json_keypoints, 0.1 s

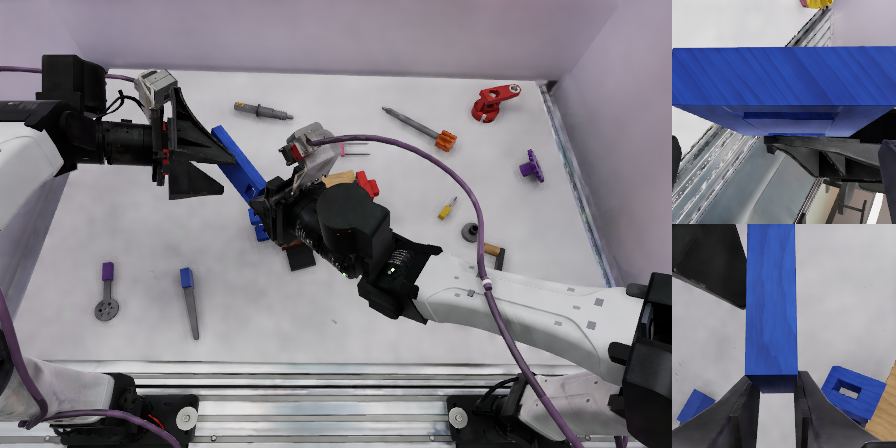R 287 98 219, 67 73 -15, 68 -68 -25, 16. L 321 156 239, 23 -90 -37, -4 -39 92, 87. Camera -2 3 704, 46 -3 -89, 0 -100 3
{"right": {"points": [206.2, 10.7, 237.1, 274.6, 110.0, 223.9, 299.1, 85.5, 214.9]}, "left": {"points": [293.8, 264.2, 283.6, 318.8, 135.4, 288.5, 323.4, 176.8, 190.2]}}

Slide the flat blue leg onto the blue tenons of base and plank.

{"right": {"points": [206.9, 10.7, 238.6, 281.2, 104.4, 223.8, 294.8, 90.6, 218.9]}, "left": {"points": [291.1, 251.5, 282.8, 318.7, 123.3, 290.3, 322.6, 162.9, 191.2]}}
